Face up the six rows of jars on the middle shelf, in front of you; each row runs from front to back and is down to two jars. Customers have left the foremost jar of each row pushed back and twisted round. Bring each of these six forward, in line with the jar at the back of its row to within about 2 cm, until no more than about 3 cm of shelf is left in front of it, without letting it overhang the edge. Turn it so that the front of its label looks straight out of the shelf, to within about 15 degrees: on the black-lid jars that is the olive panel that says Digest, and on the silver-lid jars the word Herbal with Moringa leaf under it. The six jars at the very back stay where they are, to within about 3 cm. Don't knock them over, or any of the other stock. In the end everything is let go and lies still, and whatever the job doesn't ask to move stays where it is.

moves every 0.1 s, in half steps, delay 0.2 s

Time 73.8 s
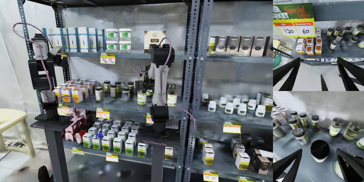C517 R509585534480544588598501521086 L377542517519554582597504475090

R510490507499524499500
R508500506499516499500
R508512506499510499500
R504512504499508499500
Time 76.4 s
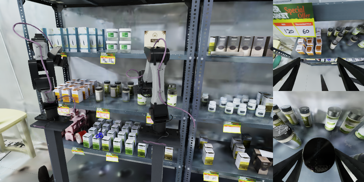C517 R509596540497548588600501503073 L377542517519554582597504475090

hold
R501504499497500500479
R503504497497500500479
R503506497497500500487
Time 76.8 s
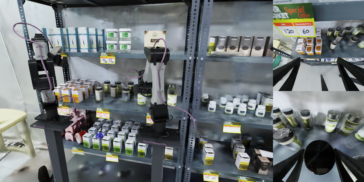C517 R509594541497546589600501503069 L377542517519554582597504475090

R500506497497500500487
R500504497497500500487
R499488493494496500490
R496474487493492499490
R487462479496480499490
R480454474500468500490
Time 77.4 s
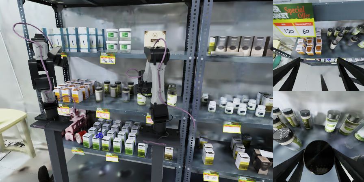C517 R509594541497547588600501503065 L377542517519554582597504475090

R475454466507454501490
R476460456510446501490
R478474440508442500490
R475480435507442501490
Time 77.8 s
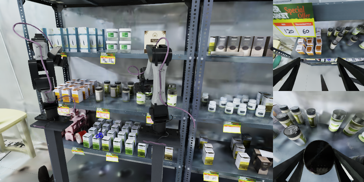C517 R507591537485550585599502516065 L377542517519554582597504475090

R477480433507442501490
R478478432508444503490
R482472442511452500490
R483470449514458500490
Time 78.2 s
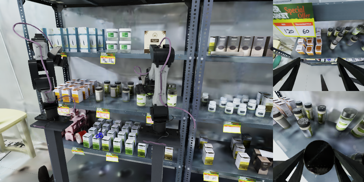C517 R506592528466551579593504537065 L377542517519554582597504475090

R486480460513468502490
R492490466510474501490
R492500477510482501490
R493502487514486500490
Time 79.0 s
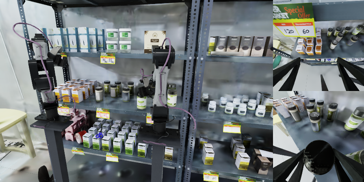C517 R506594520451550572584504554065 L377542517519554582597504475090

R497500483501494501516
R497494475496492501500
R509458466499494501500
R520422461504494501500
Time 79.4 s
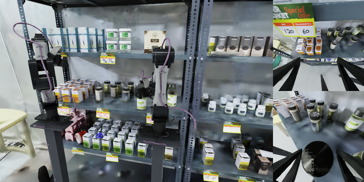C517 R506595520451548572584504555085 L377542517519554582597504475090

R514428469506494500500
R502460479503492500500
R493502482493492501500
R493516482491494503500
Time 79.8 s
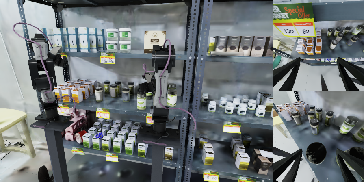C517 R510584517452545575584501554085 L377542517519554582597504475090

R493510484496494501500
R493506487499492501500
R494504489499494501500
R496504493
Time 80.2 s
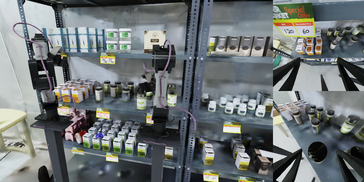C517 R509584516450547573583502555085 L377542517519554582597504475090

R500504494
R501502496
hold
hold
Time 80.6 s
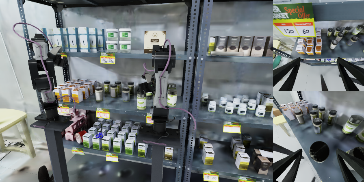C517 R508585515448547572582503557085 L377542517519554582597504475090

hold
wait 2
R510496507499514499500
R520496514496526499500
R530494521494542497500
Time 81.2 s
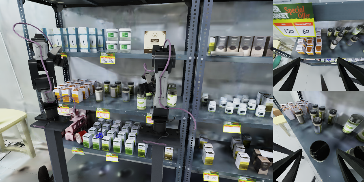C517 R508585515449547572582503557085 L377542517519554582597504475090

R535494527493552496500
R535492527494560497500
R541490527494564497500
R544490524496568499500
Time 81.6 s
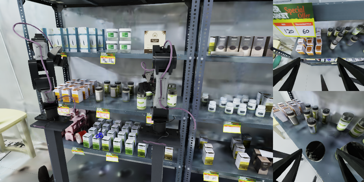C517 R511584517461549578590503543085 L377542517519554582597504475090

R545490523499570499500
R545488520500570500500
R547486516501570499500
R548484515503570500500
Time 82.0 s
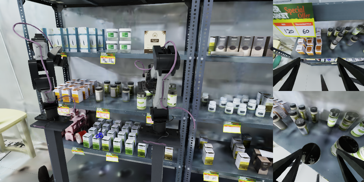C517 R514584519484553583598502518085 L377542517519554582597504475090

R545482515504568499500
R544482516506568500500
R542486512506568500500
R544488507507568499500
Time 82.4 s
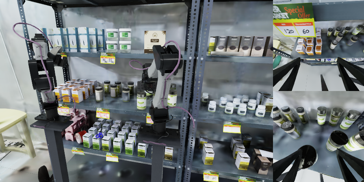C517 R518585519507554584600501491085 L377542517519554582597504475090

R544490505506566497500
R544492505506566497500
R541492505504564496500
R541496507501562496500
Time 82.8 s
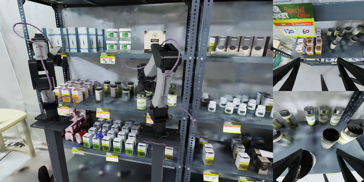C517 R522586520529555578594501465085 L377542517519554582597504475090

R540500509499558496500
R548498517497556497500
R551498520494552497500
R545494515496540496500
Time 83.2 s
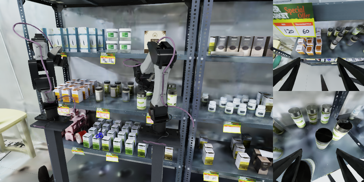C517 R526587522548557567582500442085 L377542517519554582597504475090

R542490512499532496500
R535488507499526496500
R531484514500522494500
R527482516501520493500
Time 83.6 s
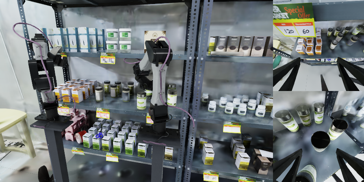C517 R531587525556560557571500430085 L377542517519554582597504475090

R527486513501518493500
R523488509500514492500
R520494509501512493500
R517500511503510492500
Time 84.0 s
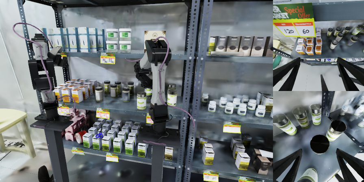C517 R533586527558561553567500426085 L377542517519554582597504475090

R517504514506510492500
R515500513506508492500
R514494511506508492500
R511492509506508492500
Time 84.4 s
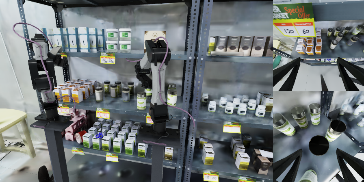C517 R534587528559562552566500425086 L377542517519554582597504475090

R511494506503508492500
R511494506503508492500
R511494506503506492500
R508494506504506493500
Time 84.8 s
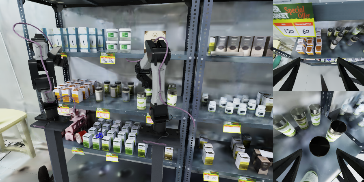C517 R535587528559561552566500425086 L377542517519554582597504475090

R507490507504504496500
R503490506506504497500
R501492504
hold
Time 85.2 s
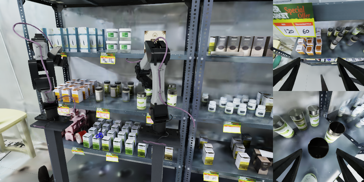C517 R536587528562559551564499423086 L377542517519554582597504475090

hold
hold
hold
hold
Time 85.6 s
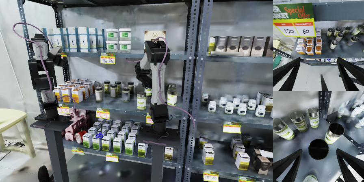C517 R536586529563558551563500422086 L377542517519554582597504475090

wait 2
R503520514501496501500
R508538531506496503500
R515556524501496501500
R518570510492496500500
R510550499490496501487
R501528499493494501487
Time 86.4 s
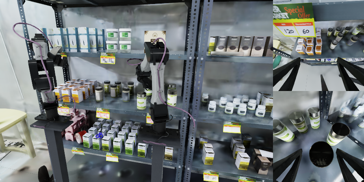C517 R538590532564557552562502422086 L377542517519554582597504475090

R497514497497494503492
R496512496496494501500
R499514493494496503500
R499514493494496503500
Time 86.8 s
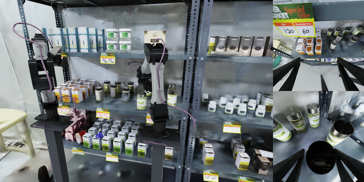C517 R539594533564557551562501422073 L377542517519554582597504475090

R499512493496496501479
R499508493496498501479
R497504497499498501487
R499504496499498501487
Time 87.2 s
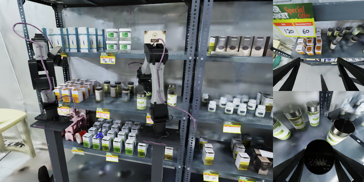C517 R539595532563558551563500423065 L377542517519554582597504475090

R500504497499498501487
R499482499496494501490
R499460501494490500490
R501448510497480500490
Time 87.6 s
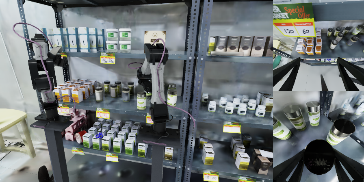C517 R539595532563558552564500423065 L377542517519554582597504475090

R503436523501470499490
R505434528511460497490
R505440528517452497490
R500452517517444497490
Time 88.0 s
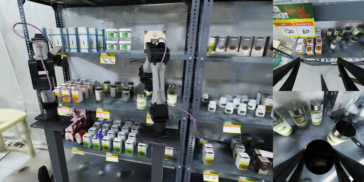C517 R539593532556562554572497430065 L377542517519554582597504475090

R494456514517440497490
R489452506520438497490
R483450503521436499490
R480446500523436497490
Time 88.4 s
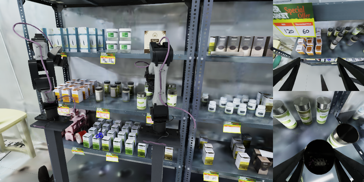C517 R542594529540565565586497450065 L377542517519554582597504475090

R477444497523436497490
R475446491523434497490
R475446486523434497490
R476450479523434497490
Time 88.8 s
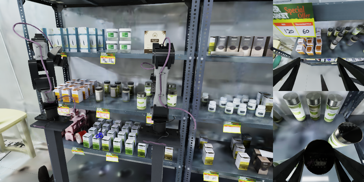C517 R541594523519566573597500475065 L377542517519554582597504475090

R476456473520436497490
R482458476518446496490
R485460481518454496490
R489468489516466496490
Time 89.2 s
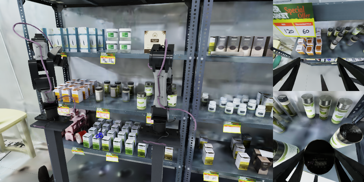C517 R541592516498563578600502500065 L377542517519554582597504475090

R492478491514474497490
R493486501514482497490
R496490510516488496490
R496498513514492497490
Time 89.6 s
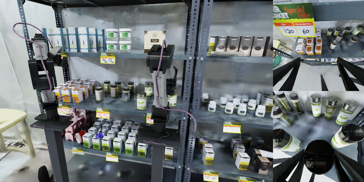C517 R541592512488561578599502514065 L377542517519554582597504475090

R498506516511494497490
R501498516511494497522
R500496511507496499522
R499490499503496500517
